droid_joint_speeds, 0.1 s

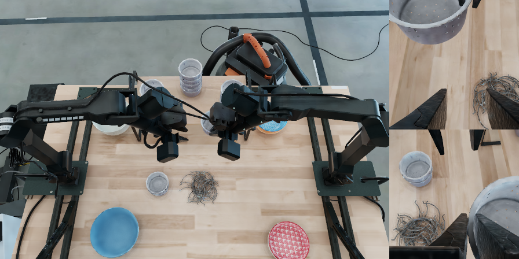R joints -7 94 94 -52 0 -2, 58 -37 274, 7 63 -78, 99 -10 1, 6. L joints 9 87 81 -42 2 4, 57 48 260, 5 -65 -76, -100 -8 0, 27. Camera -298 4 1022, 44 2 -90, 0 -100 -2

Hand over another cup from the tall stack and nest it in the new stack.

[0.34, 0.14, -0.16, 0.28, -0.06, -0.07, 1.00, 0.02, 0.03, 0.11, -0.08, 0.02, 0.02, 0.65]
